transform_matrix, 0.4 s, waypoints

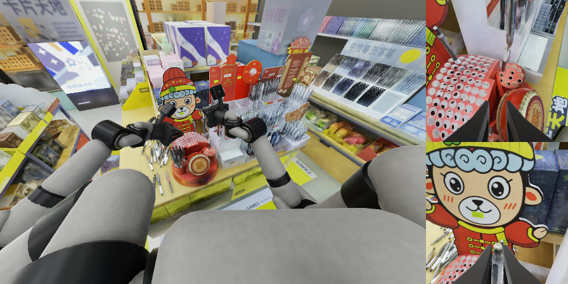R 558 81 371, 75 63 -20, 64 -77 -1, 9. L 490 185 303, 57 -60 -56, -73 -68 0, 14. Base. Camera 64 63 676, 71 -3 -71, -2 -100 2
right matrix: 0.164 0.641 0.750 0.558 0.122 -0.767 0.630 0.081 0.979 -0.012 -0.204 0.371; gripper: 0.009
left matrix: 0.378 -0.730 0.570 0.490 -0.408 -0.684 -0.605 0.185 0.831 -0.004 -0.556 0.303; gripper: 0.014
base: 0.000 0.000 0.000

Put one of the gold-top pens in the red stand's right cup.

right matrix: 0.151 0.635 0.758 0.563 0.115 -0.772 0.625 0.082 0.982 -0.007 -0.190 0.282; gripper: 0.000
left matrix: 0.377 -0.730 0.570 0.490 -0.410 -0.683 -0.604 0.185 0.831 -0.005 -0.557 0.303; gripper: 0.015
